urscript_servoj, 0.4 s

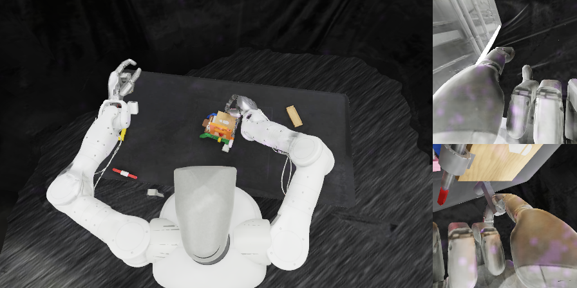R joints 93 -24 -44 75 -27 -35 -8, 588 -64 131, 24 61 -75, -91 41 4, 5, tips -38 -89 192, -39 -100 193, -24 -78 98, -3 -82 92, 18 -87 80. L joints 74 -62 5 80 -9 -18 21, 630 297 384, 60 -78 16, 80 57 -18, 28, tips -45 75 197, -44 110 196, -25 75 101, -5 78 96, 15 80 86. Camera 42 -27 1288, 30 1 -96, 2 -100 -1
servoj([1.6277, -0.4148, -0.7634, 1.3115, -0.4642, -0.6034, -0.1383]) # right
rq_move(241) # right
set_thumb([-0.038, -0.089, 0.192]) # right
set_index([-0.039, -0.100, 0.193]) # right
set_middle([-0.024, -0.078, 0.098]) # right
set_ring([-0.003, -0.082, 0.092]) # right
set_little([0.018, -0.087, 0.080]) # right
servoj([1.2987, -1.0880, 0.0861, 1.3967, -0.1509, -0.3181, 0.3668]) # left
rq_move(181) # left
set_thumb([-0.045, 0.075, 0.197]) # left
set_index([-0.044, 0.110, 0.196]) # left
set_middle([-0.025, 0.075, 0.101]) # left
set_ring([-0.005, 0.078, 0.096]) # left
set_little([0.015, 0.080, 0.086]) # left

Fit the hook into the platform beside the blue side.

servoj([1.6115, -0.4015, -0.7710, 1.2897, -0.4732, -0.6180, -0.1347]) # right
rq_move(255) # right
set_thumb([-0.038, -0.088, 0.193]) # right
rq_move(175) # left
set_thumb([-0.044, 0.075, 0.196]) # left
set_index([-0.044, 0.109, 0.196]) # left
set_little([0.015, 0.081, 0.086]) # left
